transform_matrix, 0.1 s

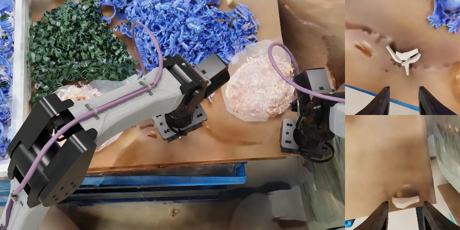R 236 -275 18, -1 0 -100, -18 -98 0, 33. L 268 -7 51, -2 2 -100, 46 -89 -2, 29. Camera -3 1 854, 36 0 -93, 1 -100 0
right matrix: 0.984 -0.179 -0.008 0.236 -0.179 -0.984 -0.001 -0.275 -0.008 0.002 -1.000 0.018; gripper: 0.033
left matrix: 0.887 0.461 -0.019 0.268 0.461 -0.887 0.016 -0.007 -0.009 -0.022 -1.000 0.051; gripper: 0.029

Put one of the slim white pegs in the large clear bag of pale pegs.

right gripper: 0.032
left matrix: 0.899 0.438 -0.009 0.268 0.438 -0.899 0.008 -0.010 -0.004 -0.012 -1.000 0.032; gripper: 0.028
